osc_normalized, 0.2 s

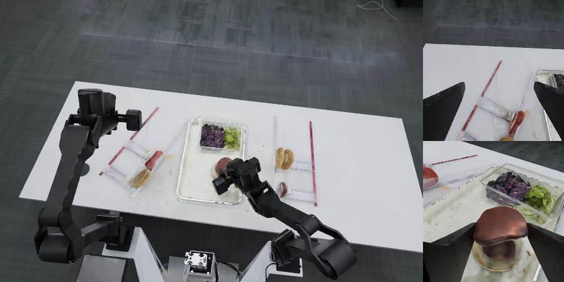R 278 -81 96, 68 49 -55, 59 -81 0, 59. L 349 294 298, 74 1 -67, 2 -100 1, 86. Camera -91 -36 999, 46 3 -89, 9 -100 2

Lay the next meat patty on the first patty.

[-0.002, 0.000, -0.006, 0.000, 0.000, 0.000, -0.33, 0.000, 0.000, 0.000, 0.000, 0.000, 0.000, -1.00]
